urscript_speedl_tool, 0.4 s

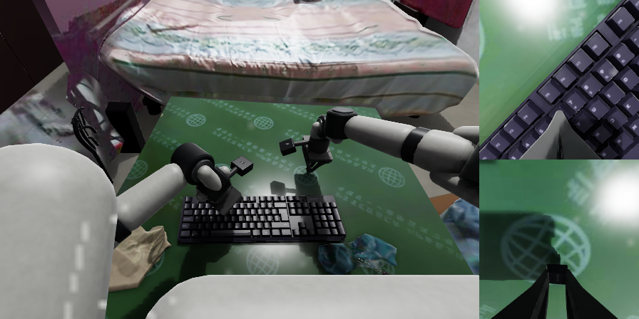R 233 555 506, 1 100 0, -1 0 100, 14. L -25 545 362, 23 94 27, 72 2 -70, 0. Base. Camera 582, 1 72 70, 100 -1 0

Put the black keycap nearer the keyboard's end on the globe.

speedl(in_tool([0.004, -0.003, 0.023, 0.03, 0.01, 0.00]), a=5) # right
rq_move(177) # right
speedl(in_tool([0.000, 0.000, 0.000, 0.00, 0.00, 0.00]), a=5) # left
rq_move(255) # left
set_base([0.000, 0.000, 0.000])
